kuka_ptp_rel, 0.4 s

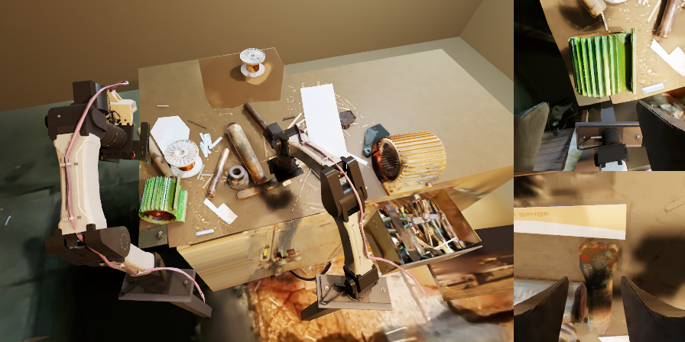R joints 31 129 107 -64 8 95, 384 -65 194, 13 -8 -99, -89 -44 -8, 52. L joints 12 86 111 -88 6 10, 275 358 455, 45 0 -89, 1 -100 1, 87. Camera -149 -11 1064, 54 2 -84, 4 -100 0

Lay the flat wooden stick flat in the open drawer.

R: PTP_REL {A1 0.04, A2 0.54, A3 -1.49, A4 2.06, A5 0.00, A6 0.04}
R: GRIP(52.0)
